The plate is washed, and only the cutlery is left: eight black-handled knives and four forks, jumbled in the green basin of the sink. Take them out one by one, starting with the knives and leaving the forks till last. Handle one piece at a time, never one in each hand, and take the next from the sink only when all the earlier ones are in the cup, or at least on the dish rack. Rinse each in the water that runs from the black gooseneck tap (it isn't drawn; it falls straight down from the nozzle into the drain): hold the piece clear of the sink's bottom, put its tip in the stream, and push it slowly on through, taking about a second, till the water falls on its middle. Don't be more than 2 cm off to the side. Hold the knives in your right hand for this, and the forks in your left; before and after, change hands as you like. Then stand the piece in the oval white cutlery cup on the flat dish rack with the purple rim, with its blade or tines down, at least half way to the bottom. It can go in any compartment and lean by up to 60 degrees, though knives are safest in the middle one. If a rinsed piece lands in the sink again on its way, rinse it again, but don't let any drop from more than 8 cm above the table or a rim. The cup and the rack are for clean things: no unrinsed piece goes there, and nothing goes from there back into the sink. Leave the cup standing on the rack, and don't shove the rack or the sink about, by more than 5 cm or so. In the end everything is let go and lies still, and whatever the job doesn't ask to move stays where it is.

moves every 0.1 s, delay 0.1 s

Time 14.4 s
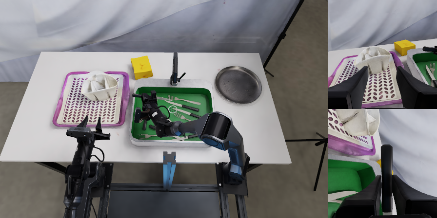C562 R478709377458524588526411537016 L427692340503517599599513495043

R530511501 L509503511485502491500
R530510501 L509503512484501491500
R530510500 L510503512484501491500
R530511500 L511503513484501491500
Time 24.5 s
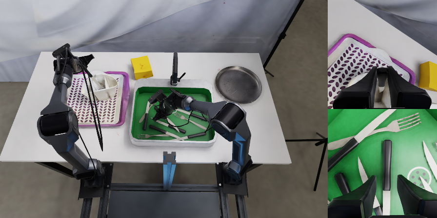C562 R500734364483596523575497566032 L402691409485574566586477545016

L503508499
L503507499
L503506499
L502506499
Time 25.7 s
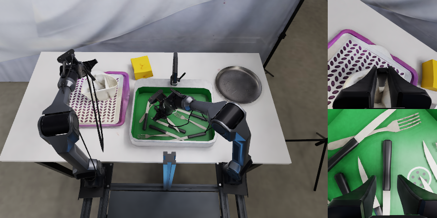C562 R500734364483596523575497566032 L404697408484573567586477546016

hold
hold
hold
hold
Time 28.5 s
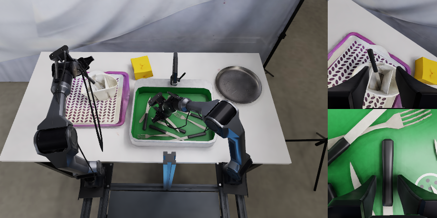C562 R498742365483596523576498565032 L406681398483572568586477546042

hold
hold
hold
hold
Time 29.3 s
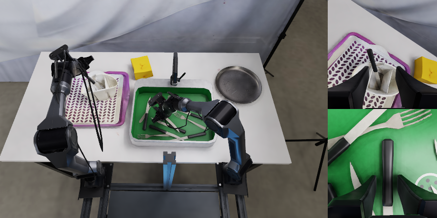C562 R498742365483596523576498565025 L406680398484572568586477545042

R500500500500500500483
R500500500500500500485
R500500500500500500485
R500500500500500500485
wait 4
R500492499
R501484499
R502470497
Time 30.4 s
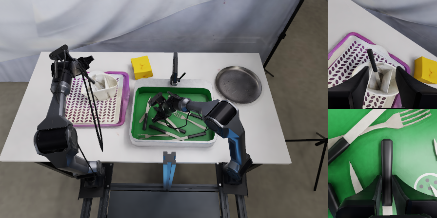C562 R499742365483596523576498565016 L406680398484572568586477545042

R501458497
R492453501504495505490
R483452505507490509490
R475458509511486513490
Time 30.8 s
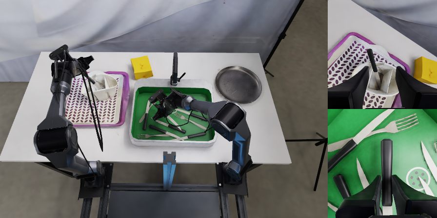C562 R498730365480595525573498568016 L406680398484572568586477545042

R471464512513484515490
R467468516516484516490
R467473516517484515490
R468476516519486514490
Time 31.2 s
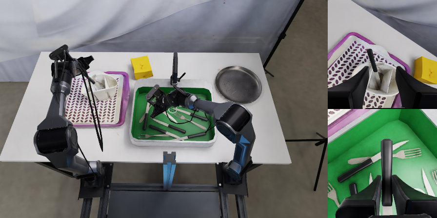C562 R491723368464588530562498579016 L406680398484572568586477545042

R469477518521488513490
R470478519523491511490
R470480520525492509490
R472483519526494505490
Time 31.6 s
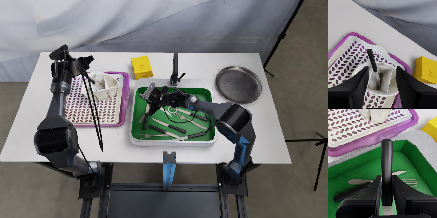C562 R482718374448574542552488585016 L406680398484572568586477545042

R474485518527496503490
R477485517526500500490
R479485517526502498490
R484486516526505495490
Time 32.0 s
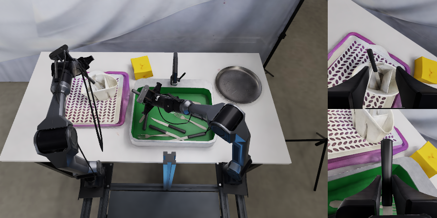C562 R474715380443558558548466581016 L406681398484572568586477546042

R486484517525507494490
R489482516524508491490
R491481514523509490490
R495483511521510488490
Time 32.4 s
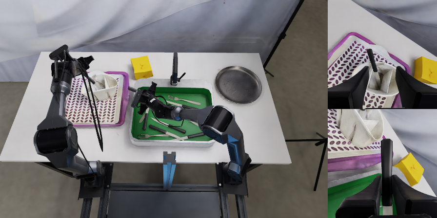C562 R470713385452545575548441566016 L406681398484572568586477546042

R498484509519511487490
R502486506518512486490
R505487504516513485490
R507489502512511488490
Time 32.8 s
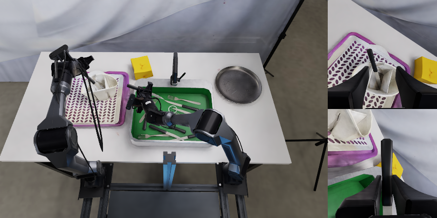C562 R471711388468534588542422546016 L406681398484572568586477546042

R507491501508508491490
R507492500506506494490
R506493499505505495490
R505494498505505496490
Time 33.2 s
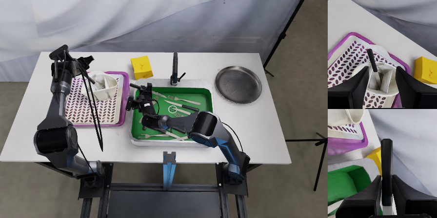C562 R475709389480529594536413534016 L406681398484572568586477546042

R505495498505504496490
R502495498503503498490
R500496498
R498497498
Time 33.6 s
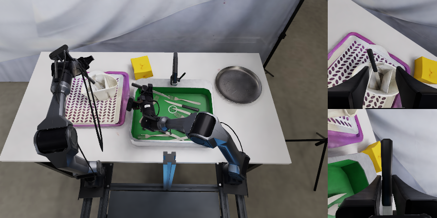C562 R477709389485525596533410529016 L406681398484572568586477546042

R497497498
R497497498
R497497499
R497497499
R498497500
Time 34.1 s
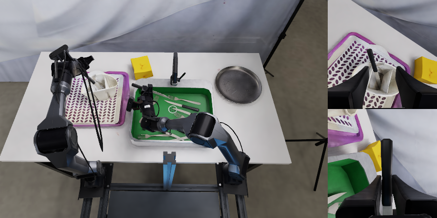C562 R477709388485525596533410529016 L406681398484572568586477546042

R498497500
R499498500
hold
hold
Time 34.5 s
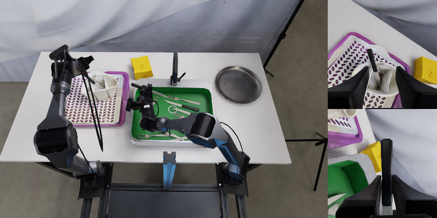C562 R477708388485525596534410529016 L406681398484572568586477545042

hold
R504501498 L506500498499500499500
R508502496 L511500496
R516505494 L521501493498501497500
R521504492 L527500490497501495500
R524502492 L529500487497501495500
R525501493 L529500486497500495500
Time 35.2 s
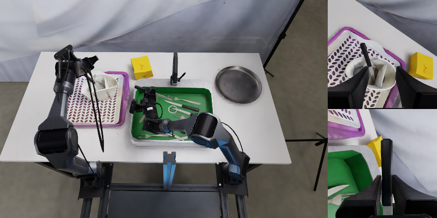C562 R482711386486526595533410530016 L413681397488574567586474545042

R525502493 L530501485497500495500
R526502494 L529503484496501495500
R527502495 L528504484496501495500
R527502495 L528503484496501496500
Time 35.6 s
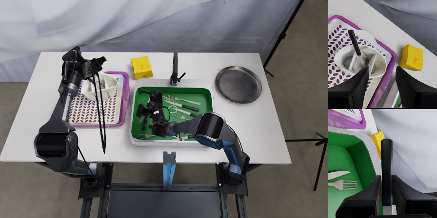C562 R489713383485526595533410530016 L424680394493576565584469544042

R527502495 L529503483496500495500
R528503495 L528503483496500495500
R528503495 L527503483496500495500
R528503495 L527503483496501496500
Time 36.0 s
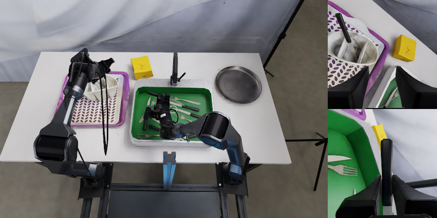C562 R498715380485526595533410530016 L435680390500578563582464544042

R526502495 L527503482496501496500
R524502496 L527503482496501496500
R518500498 L526503482496501495500
R513499499 L526503482496501495500
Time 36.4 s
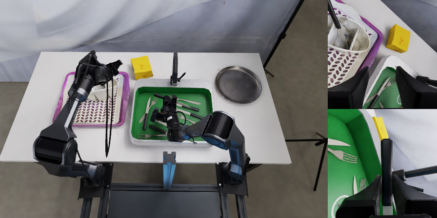C562 R505717379485526595533410530016 L444680386505580560581461544042

R509497498501500502490 L526504482496501495500
R508495498500500504490 L527504481496500495500
R498488496498500511490 L528504481496500495500
R488482495496500518490 L527504481496501494500
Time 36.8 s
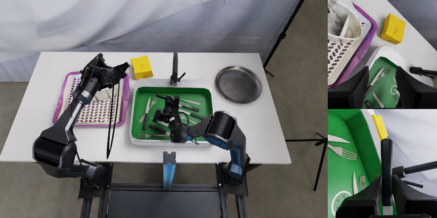C562 R506716378485525595536411529016 L454680382511581558579458544042

R478478494494499523490 L527504482496501495500
R472477493492499525490 L526504482496501495500
R469476492491499526490 L527504481495501494500
R469476492490499526490 L527504482495501494500
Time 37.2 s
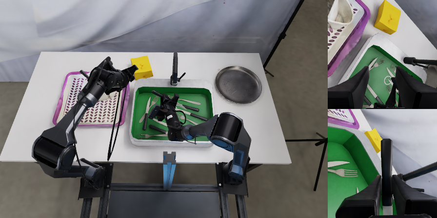C562 R499710376479526594555423534016 L463680378517581556577454544042

R469476491489498525490 L528506483495501495500
R469475490489498525490 L528507484496501495500
R480483493492498517490 L527512489496500496500
R490492495495499509490 L527516494496500496500
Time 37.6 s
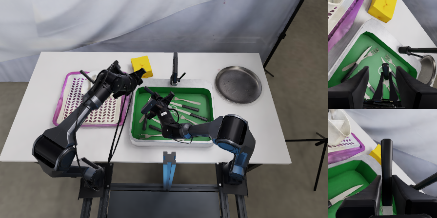C562 R488701373470529591573446542016 L474681372524582552575451544042

R497498497497499503490 L520521501497500497500
R499499498 L513522506
R498499498 L508521507
R498498498 L505515504
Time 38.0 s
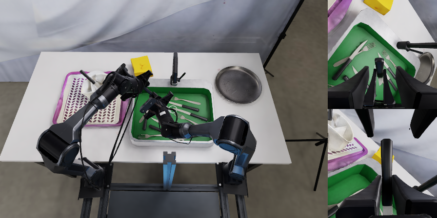C562 R487701373469530590574448542016 L479686374526583550573450546042

R499498499 L503513503
L503512503
L503513503
L503513503
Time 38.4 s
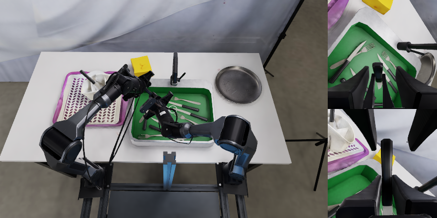C562 R487701373468530590574449543016 L480689376526583550573449545042

L502513502
L502513502
L501511502
L501509501
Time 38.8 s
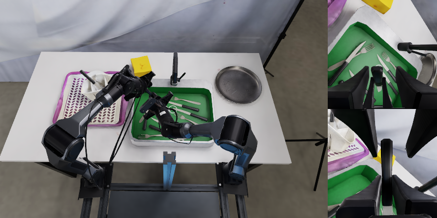C562 R487701373468530590574449544016 L481691377526583550573449545042

L500507499
L499506498
L499505498
L499505498
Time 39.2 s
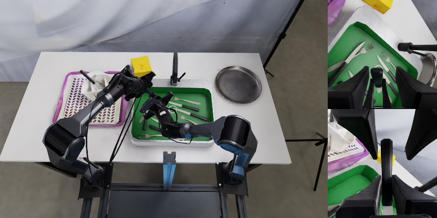C562 R487701373468530590574449544016 L481692377526583550573450545042

L499504499
L500502499
hold
hold
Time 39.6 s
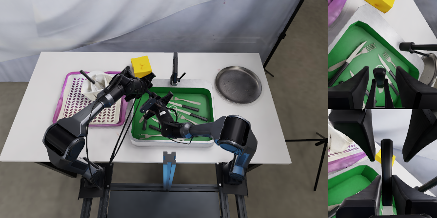C562 R487701373468530590574449544016 L481693377526583550574450546042

hold
L500500500501500500460
L500500500501500500460
L500500500500500500474
L501498500501501500485
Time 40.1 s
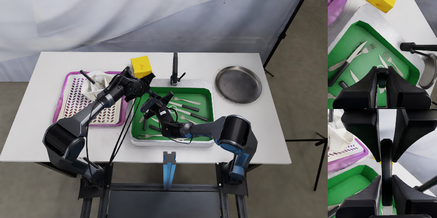C562 R487701373469530590575450543016 L481694377525583549573450546016

L501498500501501500485
L501498500501500500485
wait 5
R499500500500500500517
R499500500500500500517
R499500500500500500513
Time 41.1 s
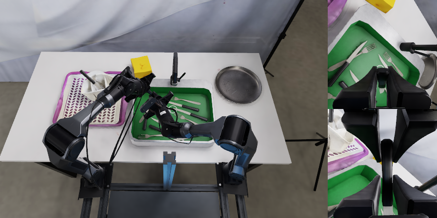C562 R487701373468530590575450543024 L482693377526583550573450546016

R500501500 L497500501
R503499493 L494494497
R505497487 L492488493
R511494476500500500500 L483480494499499503490
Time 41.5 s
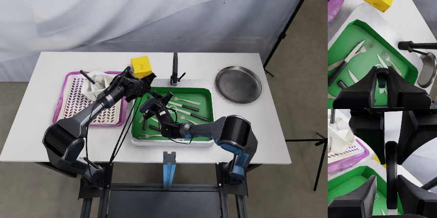C562 R486700372467530590575450544031 L482692376526582550573449545016

R516494469499500500500 L475475497500498504490
R514503471494495501500 L467475506501497506490
R511511477489491503500 L461479513501496508490
R507520484485487503500 L458484518501496510490
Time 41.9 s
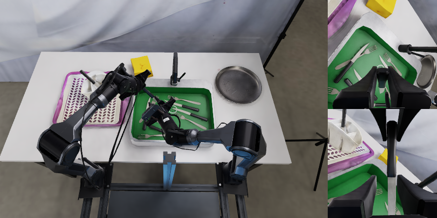C562 R489698362462532587573452549031 L475685375523583551573451547016

R503525488483486503500 L457487519501496510490
R503527491482486501500 L458490520500496510490
R503527491481486500500 L458492521500496510490
R506527490480487498500 L458494521499496510490
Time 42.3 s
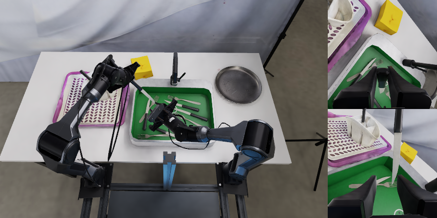C562 R489704357448545573565465568031 L462680382513583554575456550016

R509528490479488496500 L457494521499496510490
R512528489479489492500 L457494520499496510490
R515527489480491490500 L457494520500496510490
R517523490481492488500 L457494520500496509490
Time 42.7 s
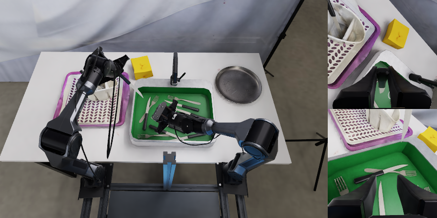C562 R492713353442563552552479583031 L449677388503583555576462553016

R519521492482494487500 L457494520499496509490
R522521494483496485500 L456494519499496509490
R524522494483497483500 L456494518499497508490
R527524495483499481500 L456494517500497508490
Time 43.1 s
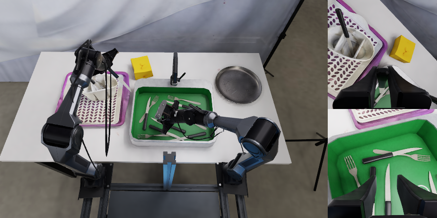C562 R497718350449579534542489590031 L436674395493582556576468556016

R529524495484500480500 L456494517500497508490
R530525496485502479500 L456494517500496508490
R530526497486504479500 L455494517499496508490
R527531498487505480500 L455495516499497508490
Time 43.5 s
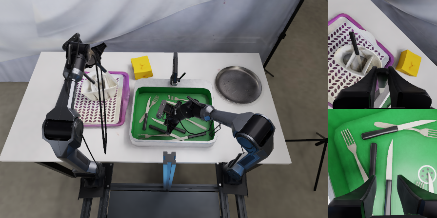C562 R506724348468593519538494592031 L423671401485581557576472559016

R525536499488505481500 L455496516500497507490
R517527500492504488500 L455497515500497508490
R511515500495503493500 L454497515500497508490
R506506501498503497500 L455500516501498508490
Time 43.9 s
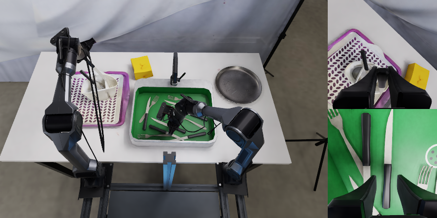C562 R512732347485598510540497592031 L409670406478579558576477561016

R504503502499502499500 L455503516501498508490
R504504501 L472515511501498506490
R503504501 L489525505500499504490
R503504500 L502536499
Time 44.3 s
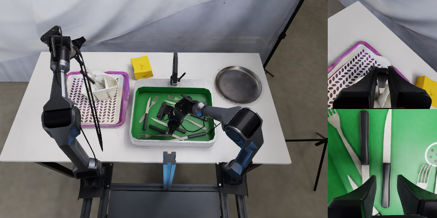C562 R512732348486599510541496591031 L398672410471576558576481563016

R502503500 L509539497
R501502500 L511536497
L509529497
L507523498
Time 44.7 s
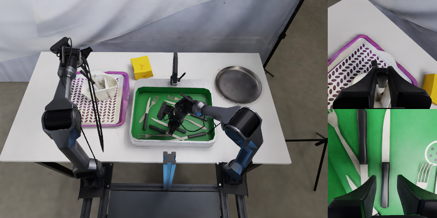C562 R513733348487599510541497591031 L400686409470577556576483563016

L503513499
L503510499
L502510498
L503511498
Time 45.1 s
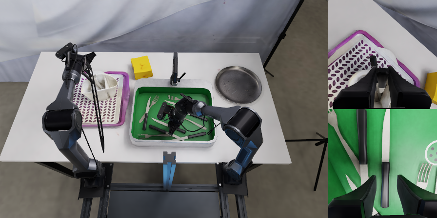C562 R513733348487599509541497591031 L402691408470577557576483563016

L502510499
L502509500
L501508500
L501508500
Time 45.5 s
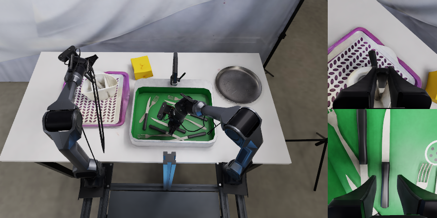C562 R513733348487599509541497591031 L404695408470576557576483563016

L501509499
L501506499
L500504500
hold
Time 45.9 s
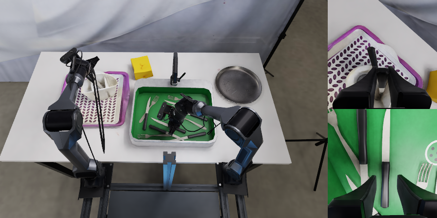C562 R513733348487599509541497591031 L404697407470576557576483563016

hold
hold
hold
R501505499 L499501500500500501527
R501510499500501500500 L499501500500500500527
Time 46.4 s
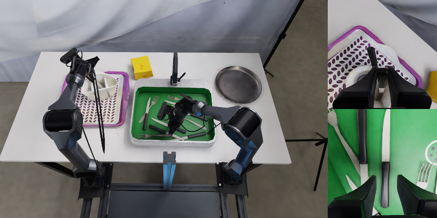C562 R513733348487599509541497591031 L404697407469576557576483563019

R500516500 L499501500500500500520
R499520500 L499502499
R497519501 L501495495
R496518501 L503488491
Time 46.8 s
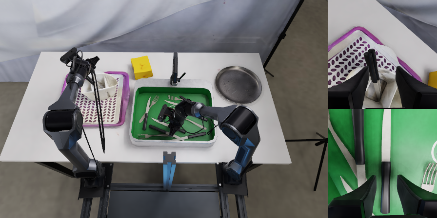C562 R514740348488599509542497591031 L404697408469575558576482563042

R496510501 L505479487
R497504500 L507474485
R497500499 L507475486
R497500499 L505481491
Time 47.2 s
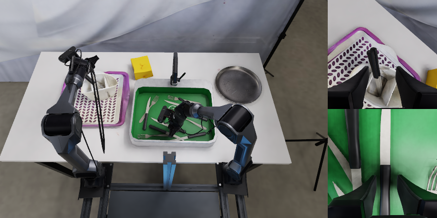C562 R513742348488599510542496591031 L405691404469575558576483563042

R498500499 L505484492
R498500498 L505485493
R498500499 L505485493
R498500499 L504485494
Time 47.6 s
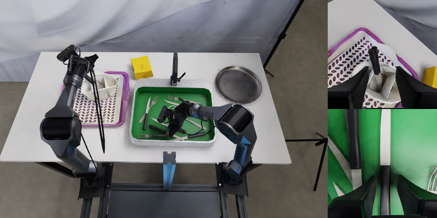C562 R513742348487599510543497590031 L407686402469576557576483563042

L504487494
L504488494
L505488495
L504488495
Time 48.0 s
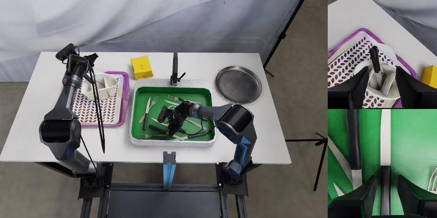C562 R513742348487599510543497590031 L407684400468576557575483563042

L504490496
L503493498
L503495499
L502495499
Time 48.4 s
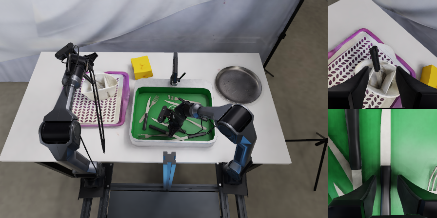C562 R513742348487599510543497590031 L408682399468575557575483563042

L502495499
L502496499
L502497499
L501498499
hold
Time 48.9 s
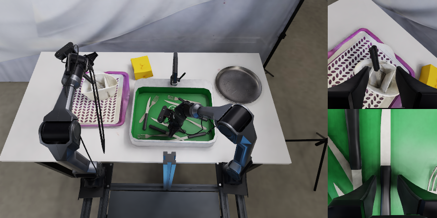C562 R513742348487599510543497590031 L408681399469576558575483563042

hold
hold
hold
R500500500499500500468
R500500500499500500468
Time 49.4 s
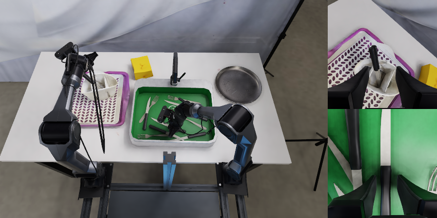C562 R513742348487599510543497590024 L408681399469576558576483563042

R501500500500500500483
R501500500500500500485
R501500499500500500485
R501500500500500500485
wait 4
R501492499
R502484499
R503472499
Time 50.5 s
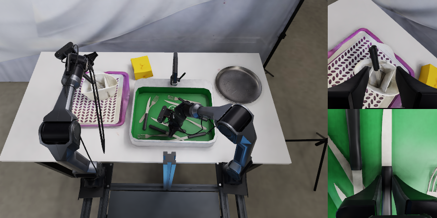C562 R513742348487599510542497590015 L408681399469576558576483563042

R503460500
R507459511506499500490
R512461521512497501490
R518471532518496501490
